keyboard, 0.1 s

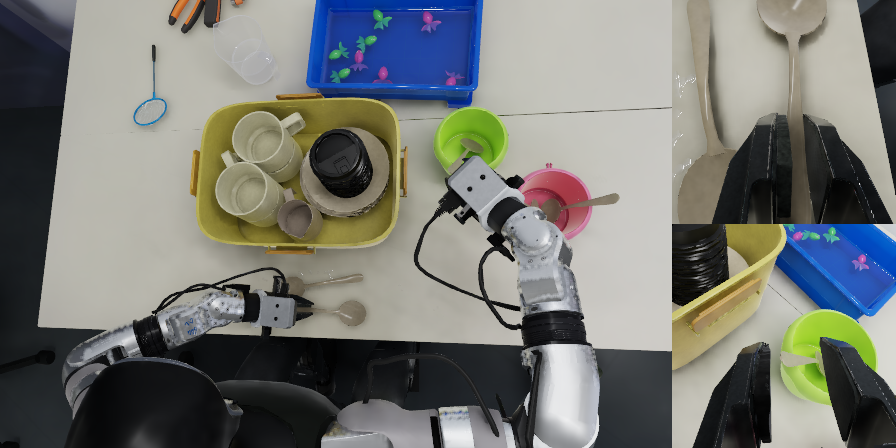R 50 686 184, -48 56 68, 72 -20 67, 32. L -213 863 -9, 72 69 -3, -9 5 -99, 10. Camera 874, -18 97 16, 98 18 0

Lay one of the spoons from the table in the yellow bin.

R> d6 f2 s3 x1 L> x10
